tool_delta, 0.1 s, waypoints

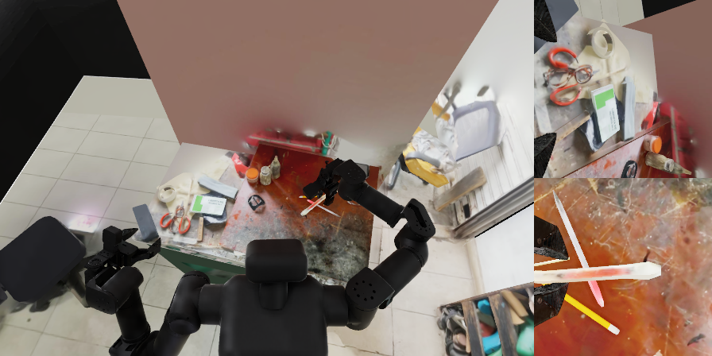R 232 1142 592, -1 100 1, -58 -1 82, 27. L -443 1004 392, 29 58 76, 93 2 -37, 95. Camera 1165, -1 85 53, 100 2 0

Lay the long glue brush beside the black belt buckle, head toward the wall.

R499499503501500501473
